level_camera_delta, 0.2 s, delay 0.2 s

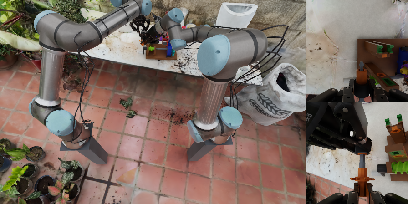R -44 772 880, -57 79 25, 81 58 2, 17. L -54 779 965, 18 97 -18, 98 -18 2, 29. Camera 944, 2 87 50, 100 -2 0

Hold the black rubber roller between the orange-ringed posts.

R500500474500500500483 L500498501500500500471
